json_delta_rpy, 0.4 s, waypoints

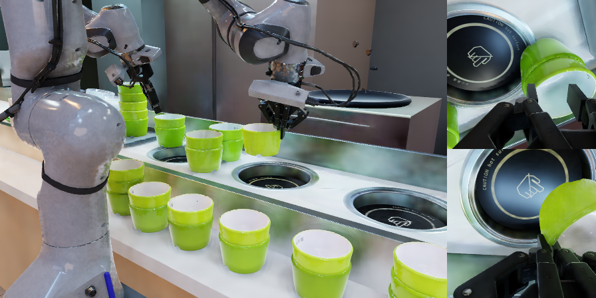R 546 -443 122, 29 22 -93, -23 96 15, 5. L 540 39 144, 40 -2 -92, 48 86 19, 40. Camera -308 -920 345, 76 60 -27, 62 -79 0

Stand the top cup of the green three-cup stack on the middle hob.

{"right": {"position": {"x": 14.9, "y": -20.2, "z": -24.8}, "rotation": {"roll": 0.0, "pitch": -0.2, "yaw": -0.6}, "grip": 0.00}, "left": {"position": {"x": 10.0, "y": -25.6, "z": -7.8}, "rotation": {"roll": 0.4, "pitch": 1.5, "yaw": 0.9}}}
